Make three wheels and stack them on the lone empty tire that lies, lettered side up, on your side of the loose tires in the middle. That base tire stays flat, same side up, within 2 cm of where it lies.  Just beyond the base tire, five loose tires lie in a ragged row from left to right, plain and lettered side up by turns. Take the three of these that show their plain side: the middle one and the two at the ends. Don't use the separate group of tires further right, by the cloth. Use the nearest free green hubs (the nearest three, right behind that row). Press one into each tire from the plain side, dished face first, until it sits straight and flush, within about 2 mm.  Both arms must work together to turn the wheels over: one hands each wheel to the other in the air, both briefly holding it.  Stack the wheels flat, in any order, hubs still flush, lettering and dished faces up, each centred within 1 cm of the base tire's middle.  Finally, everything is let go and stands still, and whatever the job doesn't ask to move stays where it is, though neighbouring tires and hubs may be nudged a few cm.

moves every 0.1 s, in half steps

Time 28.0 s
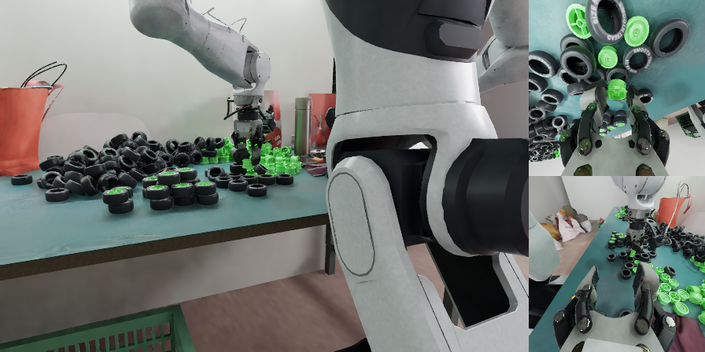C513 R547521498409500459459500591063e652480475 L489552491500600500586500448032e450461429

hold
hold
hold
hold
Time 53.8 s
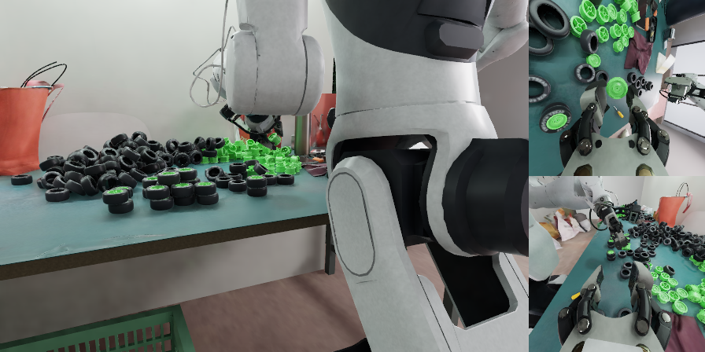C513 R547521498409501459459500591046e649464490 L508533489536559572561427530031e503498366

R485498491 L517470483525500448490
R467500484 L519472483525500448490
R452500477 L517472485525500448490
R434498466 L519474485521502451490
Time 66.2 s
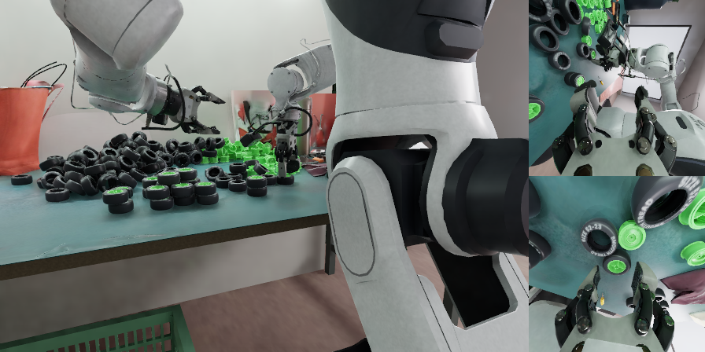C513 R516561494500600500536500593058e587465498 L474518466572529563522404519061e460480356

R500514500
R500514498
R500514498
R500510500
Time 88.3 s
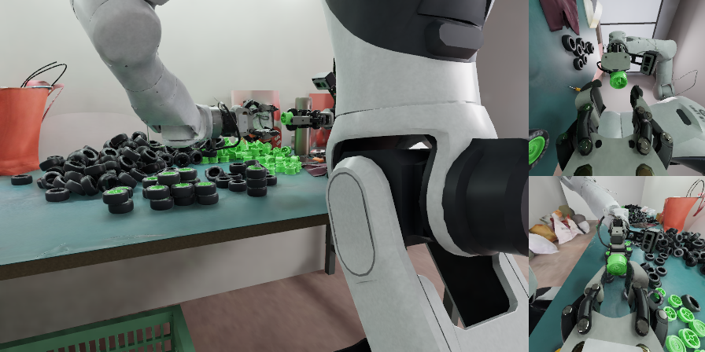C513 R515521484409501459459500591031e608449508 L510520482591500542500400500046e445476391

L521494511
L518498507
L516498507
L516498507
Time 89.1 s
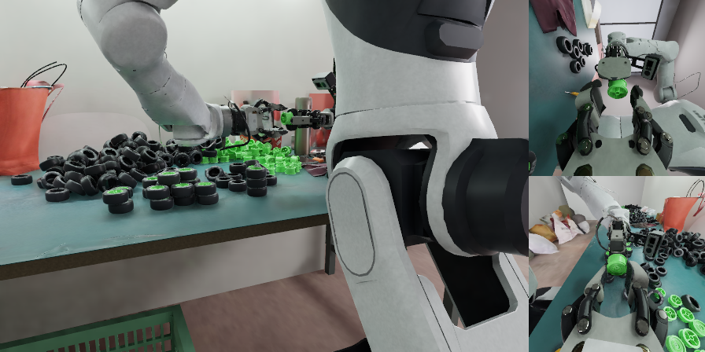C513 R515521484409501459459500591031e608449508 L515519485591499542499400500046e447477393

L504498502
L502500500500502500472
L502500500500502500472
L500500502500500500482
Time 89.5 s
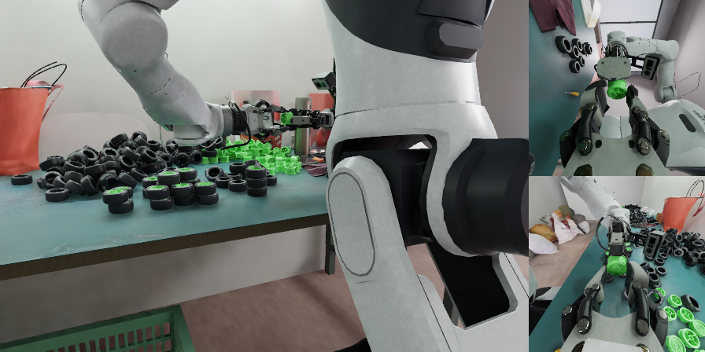C513 R515521484409501459459500591031e608449508 L515519485591499541499400499031e447477393

L500500500500500500488
L500500500500500500488
L500500500500500500488
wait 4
R500500498500500500514
R500500498500500500513
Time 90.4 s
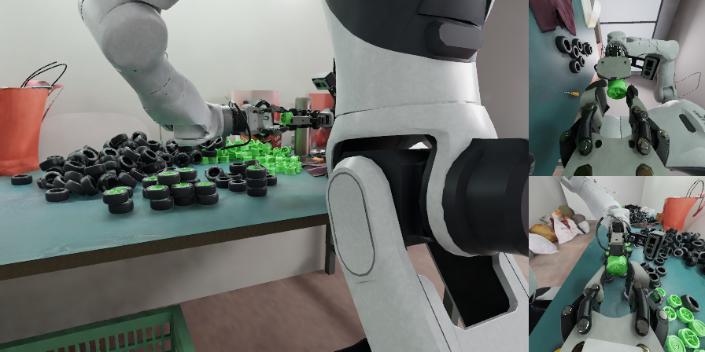C513 R515520484409501459459500591037e608449508 L515519485591499541500400500031e447477393

R500500500500500500509
hold
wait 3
R508500503 L488502497498500504490
R518500507 L478504495495500508490
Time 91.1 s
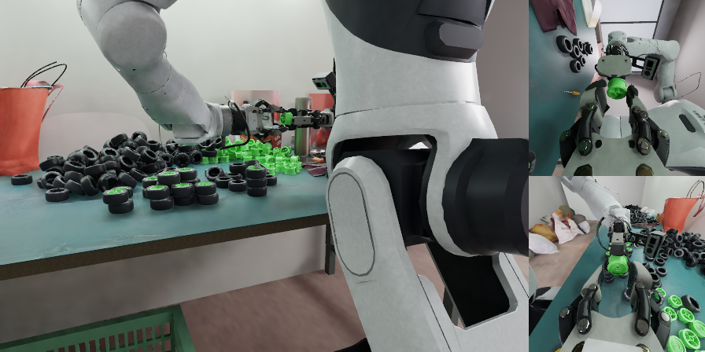C513 R516520484409500459459500591042e609448508 L514519484591501541501400501031e446476392

R541500519 L462514495488500525490
R558502528 L454520497485500539490
R579502541500502498508 L446520500481502549490
R591502546500502498508e574498495 L446522502478502556490
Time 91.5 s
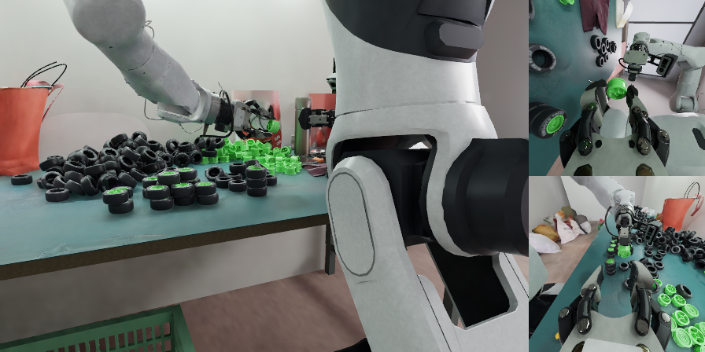C513 R528520489409500458458501591047e615447508 L505525484586534538530406515031e439468391

R591504548500502500512e580502491 L446522506478500558490
R581502547500504502508 L446520504478500556490
R564502536500502500509 L446520504478502556490
R554504529502502498506 L446522504476502558490e494484530
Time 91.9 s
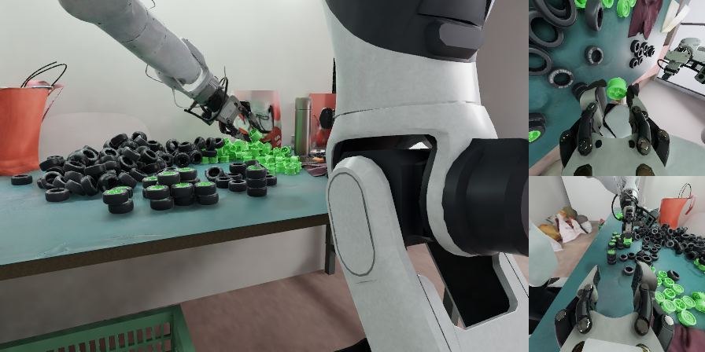C513 R543520496409500458458501591059e626447506 L492532484563572528566431530031e435460394

R535502520502502498505e541504489 L448520505476502556490e501492540
R525500514e541510487 L454516509477502554490
R511498511 L450522507478502556490
R505500508 L452526505476502556490
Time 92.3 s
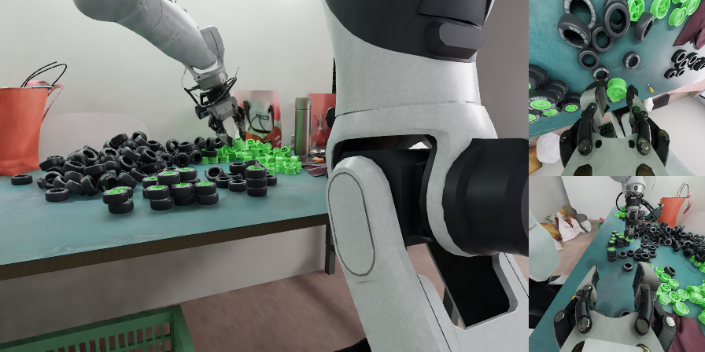C513 R547520498409500459459500591062e632448505 L481537484528595512587469539031e436458405

L452536505477502554490
L454544507479502549490
Re518510493 L472552502486502529490
Re519512491 L488552503495500512490
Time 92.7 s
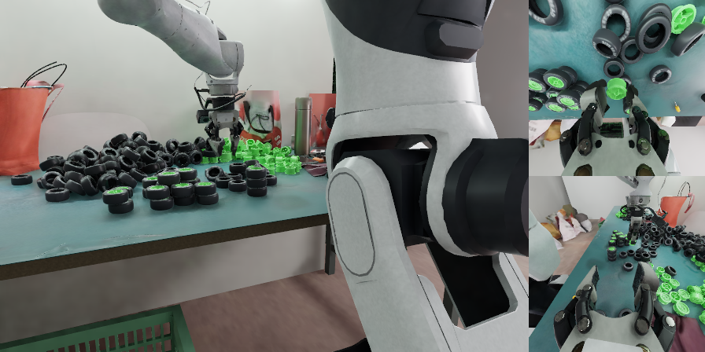C513 R547520498409501459459500591062e633448504 L474546485501600501591499540031e441457417

L494542498
L500530494
L500514496
L500506498e504512496
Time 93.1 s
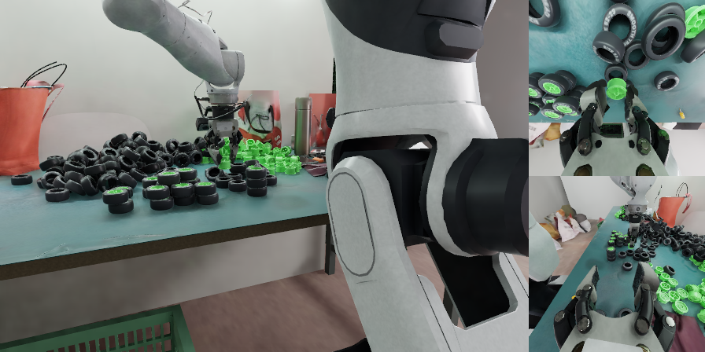C513 R547520498409501459459500591062e634449504 L473551485500600501591500541031e442459418

Le504510496
L504504498
hold
hold
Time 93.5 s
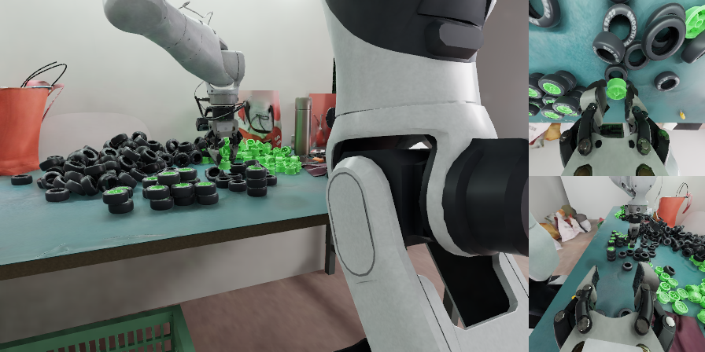C513 R547520498409501459459500591062e634449504 L473551485500600501591500541031e442460418

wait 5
L500502500
L500504500
L498510498
L498512498
L498514500
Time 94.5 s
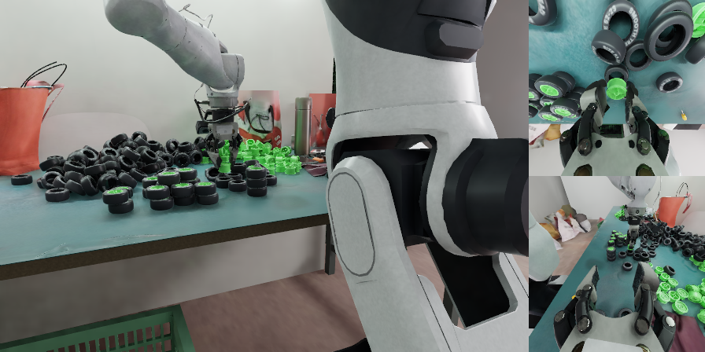C513 R547520498409501459459500591062e634449504 L473553485500600500591500541031e443461417

L498514500
L498514500
L498514500
L500510500
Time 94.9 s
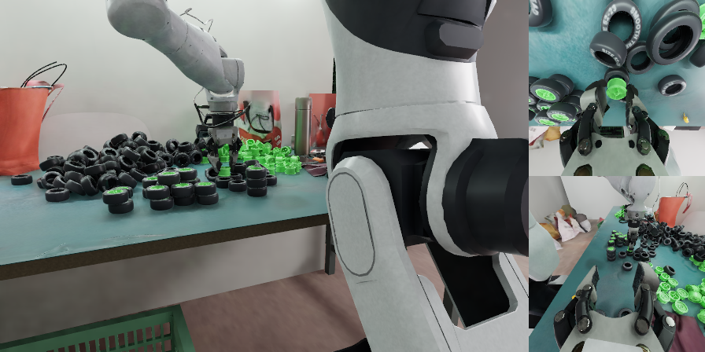C513 R547520498409501459459500591062e634449504 L473556484500600500591500541031e444462418

L500510500
L500512502
L500514500
L498514500
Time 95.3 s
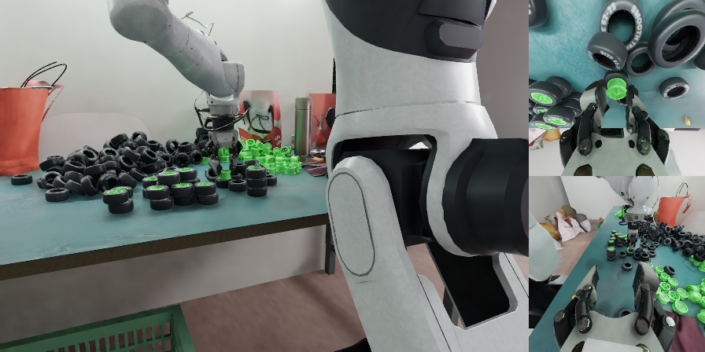C513 R547520498409501459459500591062e634449504 L473558484500600500591500541031e444463418

L498514500
L498514500
L500508500
hold
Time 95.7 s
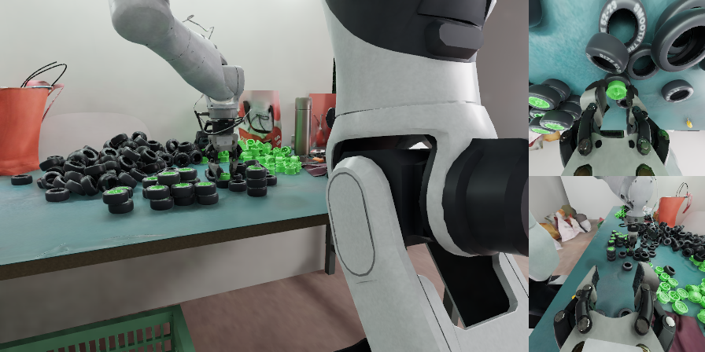C513 R547520498409501459459500591062e634449504 L473560484500600500591500541031e445464418

L500500502500500500514
L500500502500500500509
L500494500500500500506
L500488500
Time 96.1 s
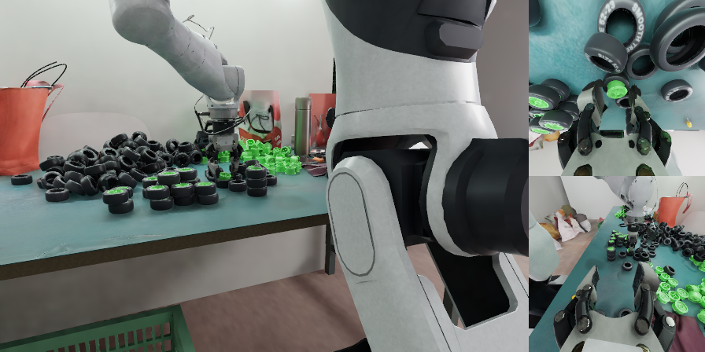C513 R547520498409501459459500591062e634449504 L473560484500600500591500541040e445464418

L498486502
L496486502
L496486500
L496486500e498502494
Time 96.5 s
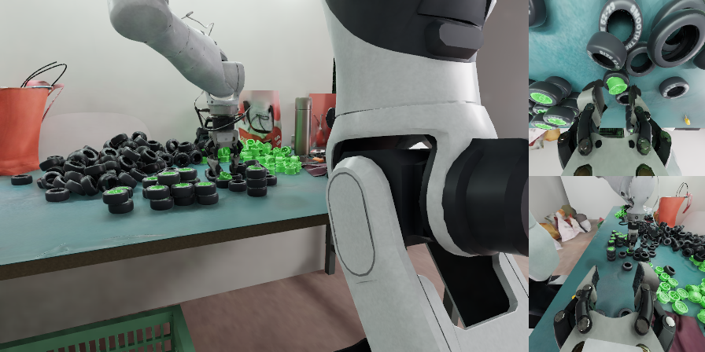C513 R547520498409501459459500591062e634449504 L473557485500600500591500540040e444463418

L498490502500500500476e500504494
L500496500500500498476
L500506498500500500485
L498512498
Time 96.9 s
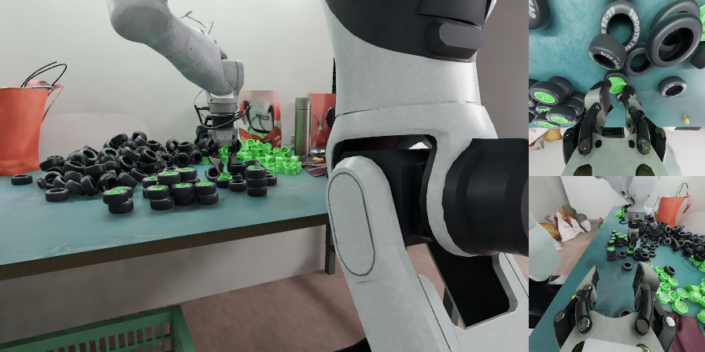C513 R547520498409501459459500591062e634449504 L473557485500600501591500540017e444464417

L500512498
L502512498
L504514498
L506512498
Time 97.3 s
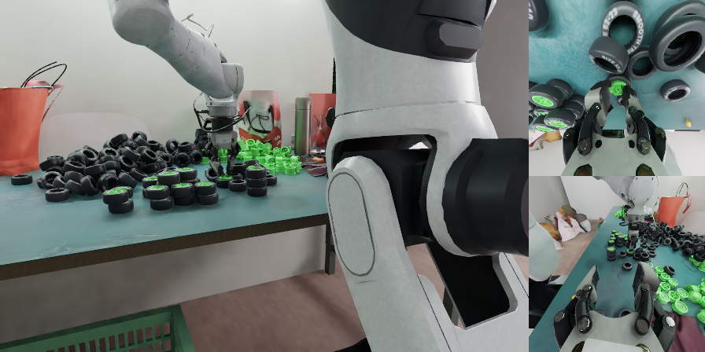C513 R547520498409501459459500591062e634449504 L473559485500600501591500541017e445465417

L504514496
L502516498
L502514496
L502506498
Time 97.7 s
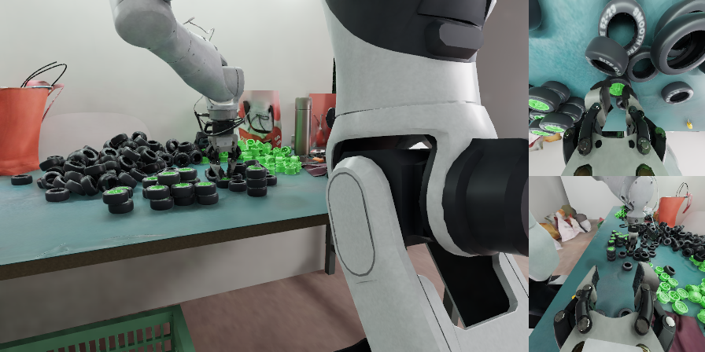C513 R547520498409501459459500591062e634449504 L473561485500600501591500541017e446466417

L500504498
L500504498
L502504498
L500500500
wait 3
L500492498
L500482498
L498484498500500500540
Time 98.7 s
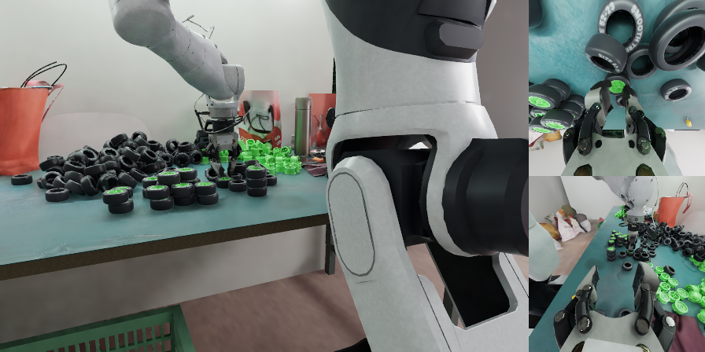C513 R547520498409501459459500591062e634449504 L473559485500600500591500540023e445465417

L498492500500500500540
L498508500500498500530
L498516500500498500512
L500516498
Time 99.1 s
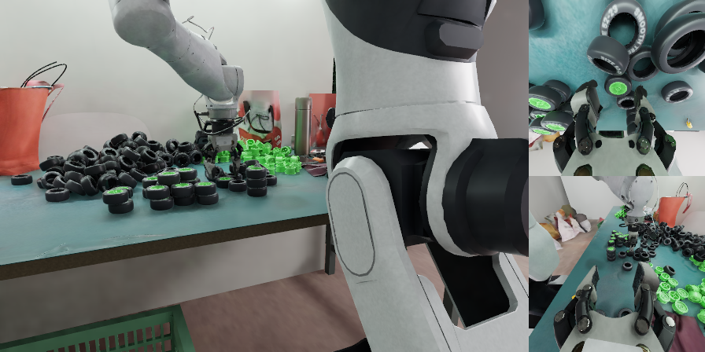C513 R547520498409501459459500591062e634449504 L473560485500600501591500541059e446466417

L502514498
L502514500
L502516500
L500514500
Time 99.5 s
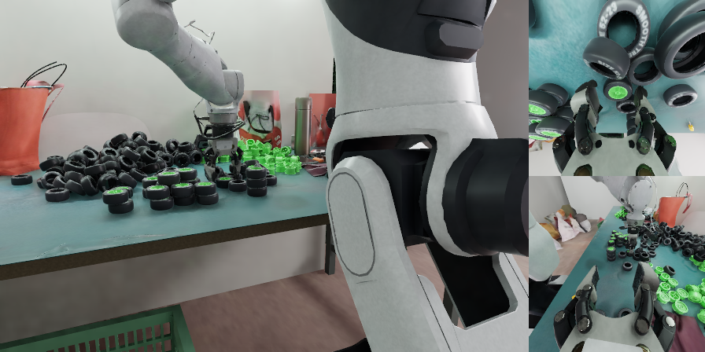C513 R547520498409501459459500591062e634449504 L473563485500600501591500541059e447467417

L500514498
L502512500
L502506500
hold
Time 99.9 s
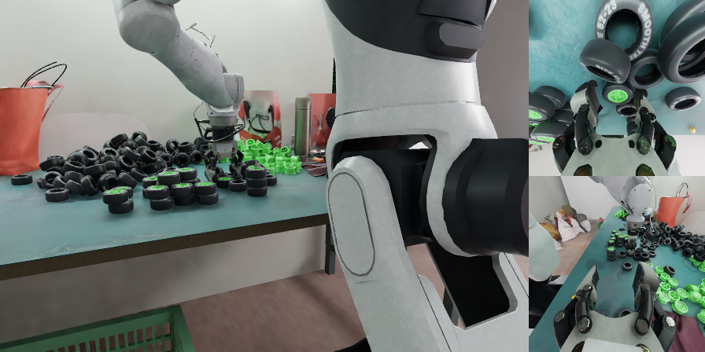C513 R547520498409501459459500591062e634449504 L473565485500600500591500541059e447468418

L500502500500500500476
L500502500500500500476
L500500500500500500484
L500500498500500500484
L500500498500500500484
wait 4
L500490500
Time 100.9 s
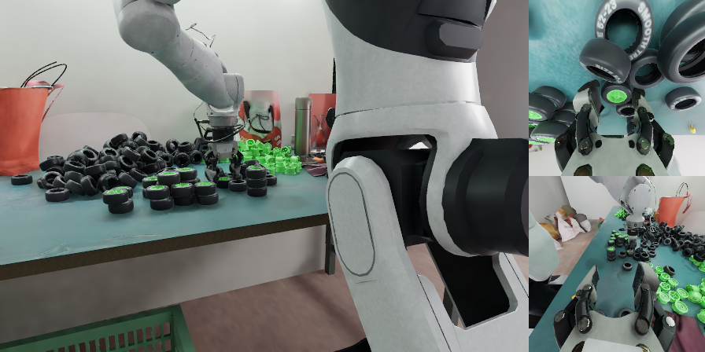C513 R547520498409501459459500591062e634449504 L473565485500600500591500541052e447467417

L500480500
L500450502
L498426504
L517414509509502483490
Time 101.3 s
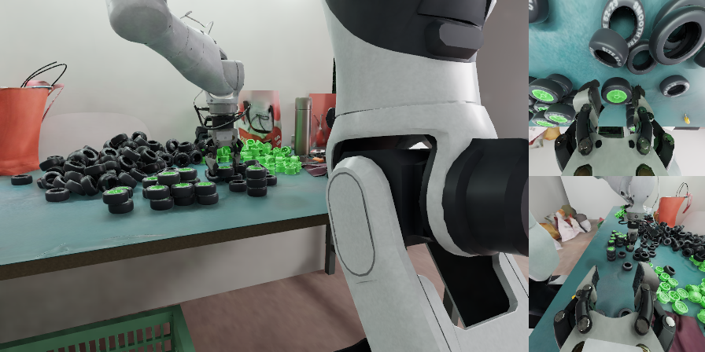C513 R547520498409501459459500591062e634449504 L474555484503600501591497541052e444464415

Re514510493 L537414508518502465490
Re515510491 L546434505523500454490
L554456500525498448490
L556466496523498446490e499530424
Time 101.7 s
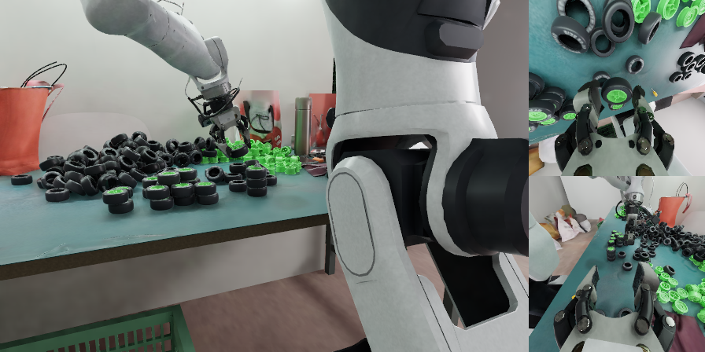C513 R547521498409501459459501591062e636450503 L485542485536592516584461537052e439463403

L552466497523498448490e506532431
L556466496525498446490
L554466496525498446490
R492502495 L552468497523498448490
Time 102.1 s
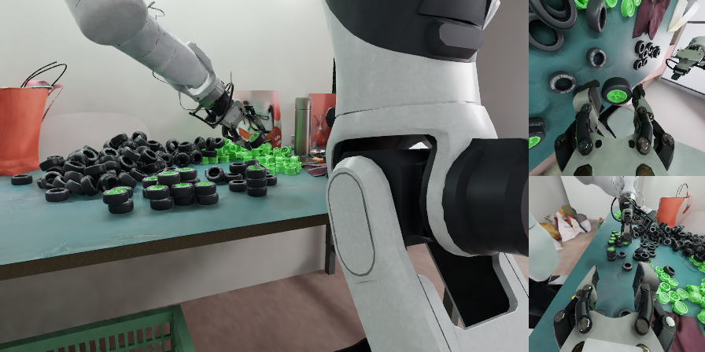C513 R547521498409501459459500591062e636450503 L497534485568567531561426526052e440469392

R484502493e508512493 L548470497521498449490
R463498482e500516496 L550470497521500447490
R448496475 L554470496523500446490
R430496465 L552474499521498451490
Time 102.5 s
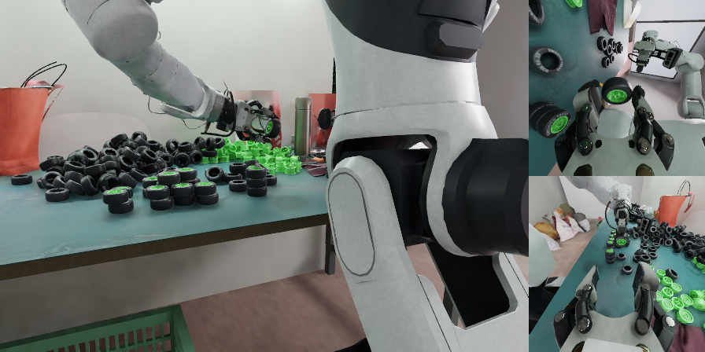C513 R539521495408502460460500592062e635452503 L508526485587531539528405512052e445476388

R417496457 L548476497519498455490e550552497
R423496461 L538480499516500463490e546546501
R438496466 L530482500512500469490
R458498477e486518499 L518488503509498479490
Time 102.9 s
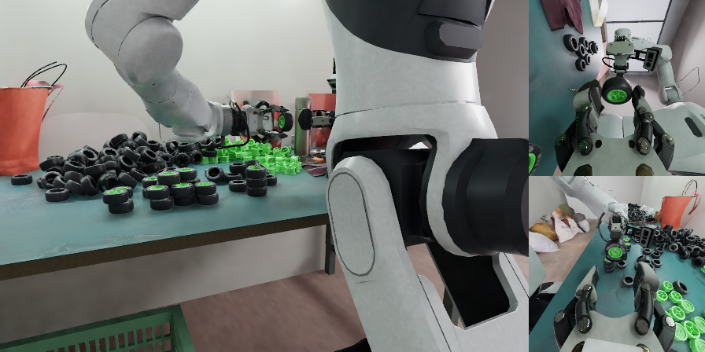C513 R526521489409501460460500591062e628455504 L516521484591504541504400501052e453483388

R473496484e494516496 L512494501505498488490
R487498493 L506498500
R496498496
R498498496
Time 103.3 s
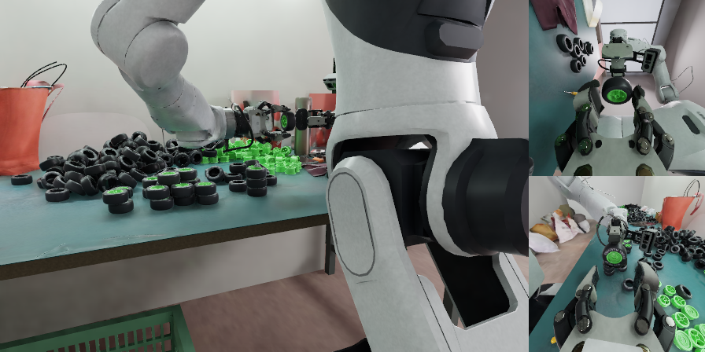C513 R523521488409501459459500591062e628457503 L517521484591500541500400500052e455485388

R498498498
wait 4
R496500494
R491502491
R483502485
R477502483
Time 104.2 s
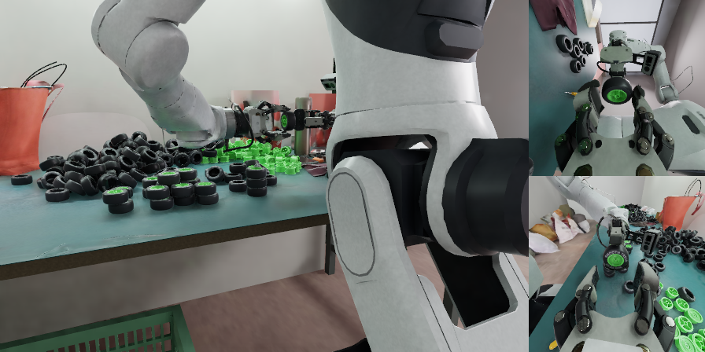C513 R521521486409501459459500591062e627457504 L517521484591500542500400500052e455485388

R479502483
R483502489
R487502491
R487500493
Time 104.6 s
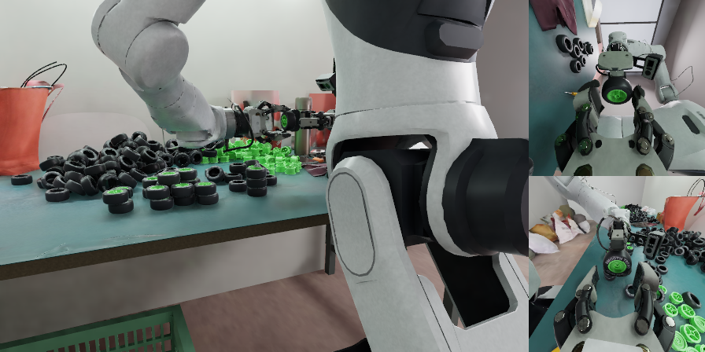C513 R517521483409501459459501591062e624458504 L517521484591500541500400500052e455485388

R488500495
R486500495
R486500495
R492500499
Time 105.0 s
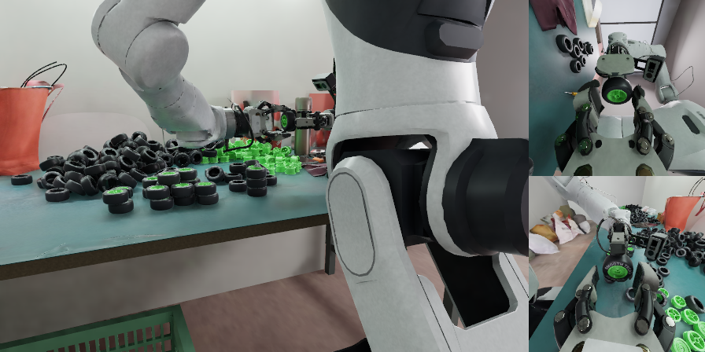C513 R515521482409501459459501591062e623459504 L517521484591500541500400500052e455485388

hold
hold
R500502502500500500472
R500502502500500500472
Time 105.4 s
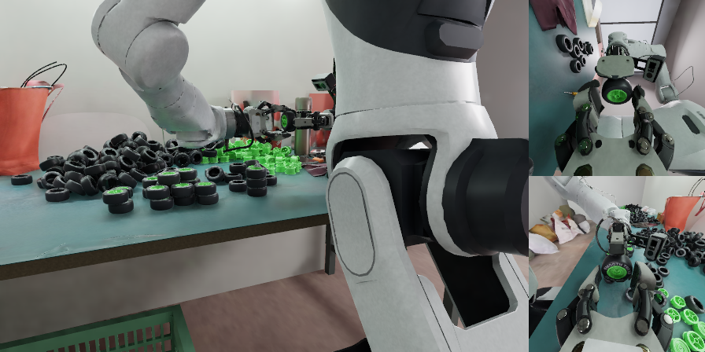C513 R515521482409501459459501591053e623459504 L517521484591500541500400500052e455485388

R500500500500500500482
R500500500500500500483
R500500500500500500483
R500500500500500500483
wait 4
L500500502500500500514
L500500502500500500512
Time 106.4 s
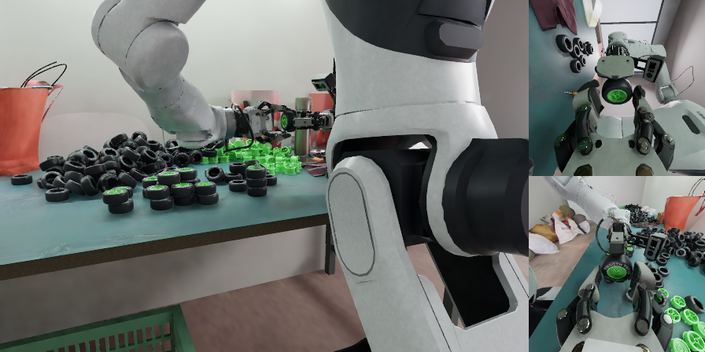C513 R515521482409501459459501591052e622459504 L517521484591500541500400500057e455485388

L500500500500500500510
hold
hold
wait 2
R504502500502500496490 L490500497
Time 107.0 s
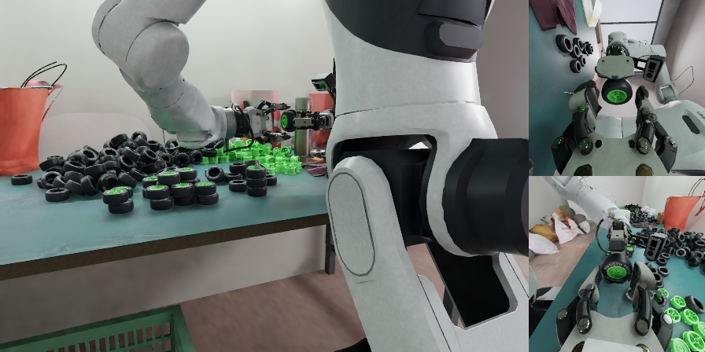C513 R515521482409501459459501591052e623458504 L517521484591500541500400500063e454485388

R508502501503500490490 L481500491
R502506496510502475490 L455502483500500504500
R491508489516502463490 L436502476499500508500
R478502477519502453490 L414506478500496528500
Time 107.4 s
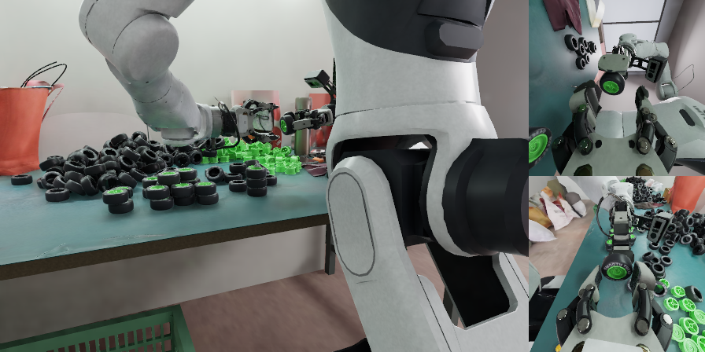C513 R514525481411525462461502592052e624452506 L507521481591505542506400500063e450481385

R470504474523502446490 L404506480501492546500
R468500466523500446490e467450514 L401502484502492554500
R466500464523498446490e445460514 L407500486502492556500
R464498464523500446490 L409500488502492556500e467436456
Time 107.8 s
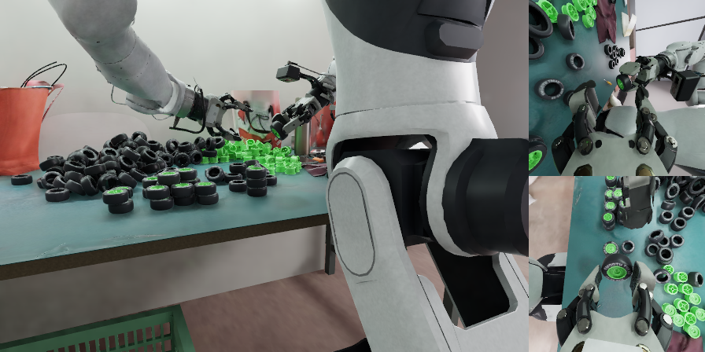C513 R508528476430565471465503594052e615441508 L487523478579538547543410500063e440467376

R462500464523498446490 L409500486502492556500e473440458
R461502462523498446490 L409500486502492556500
R460504471525500446490 L409500486502494556500
R460506471525498446490e359488461 L409500486502494556500
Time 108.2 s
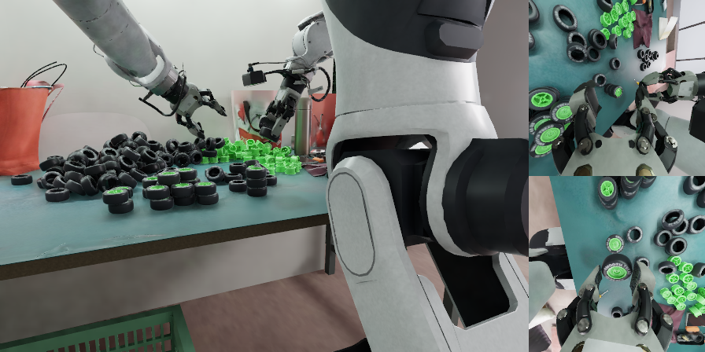C513 R503530470463592485466502594052e590434505 L467524476554566552576435503063e435455369

R460510471525500446490e356502441 L409500486502492556500
R460520469521502449490 L411500486502492556500
R462530468521500451490 L411500484500492556500
R473542484514500471490 L419502485499492552500
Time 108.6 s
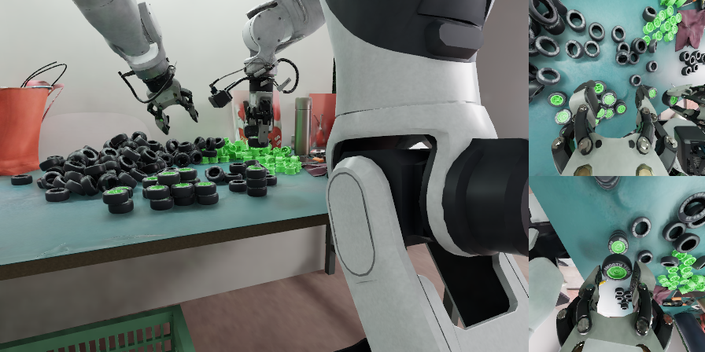C513 R496535464497600499467500594052e564437492 L447524474520581556595471508063e433444365

R486552493505500490490e470554468 L425502487501494546500
R500542504e500550494 L443504488500496536500
R502528494 L453504489498496530500
R500510500 L471504492499498520500
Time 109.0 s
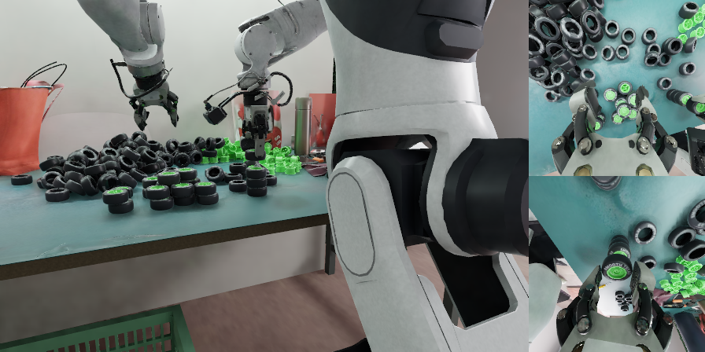C513 R495542463500600500467500594052e561444488 L435524473497582556599496511063e433440364

R500504504 L484502493499498512500
L494502494
Re506510504 L500504496
Re506510504
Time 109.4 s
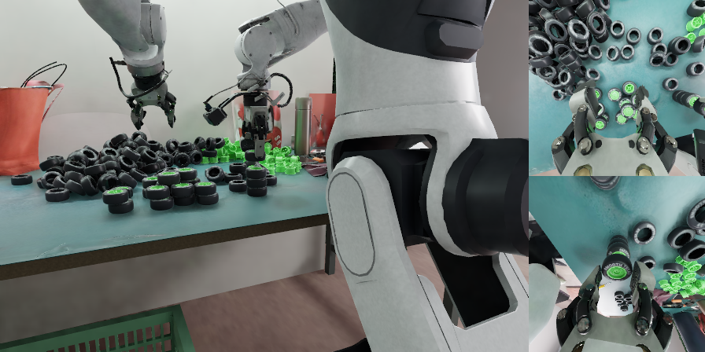C513 R495542464500600501467500594052e561445488 L433524472493582556599500512063e433440364

hold
hold
hold
hold
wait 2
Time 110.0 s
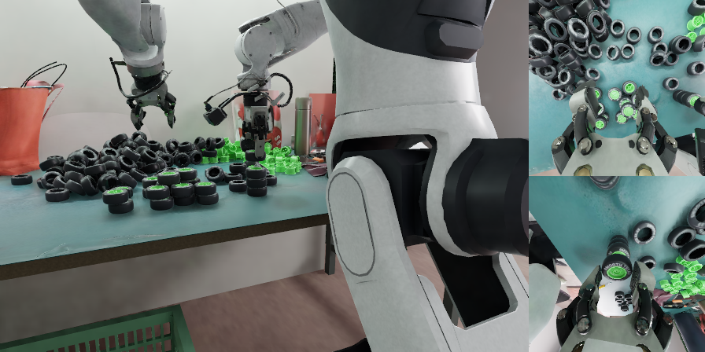C513 R495542464500600500467500594052e562445489 L433524472493583556599500512063e433440364

hold
R502504500
R504506502
R504512504
R504516504
R506516504
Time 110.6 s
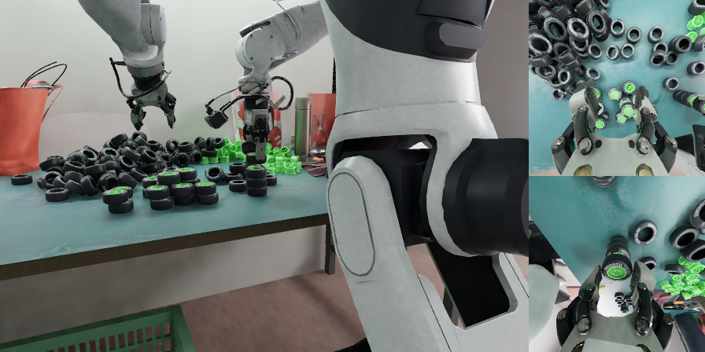C513 R496544464500600500467500594052e562447489 L433524472493583556599500512063e433440364

R504516504e508524501
R502516502e508526499
R502516494
R500512496
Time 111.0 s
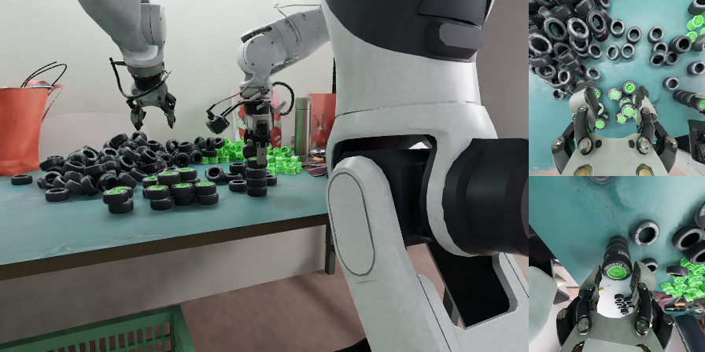C513 R496547465500600500467500595052e563450489 L433524472493583556599500512063e433440364

R500506498
hold
R500502498500500500514
R500502498500500500512
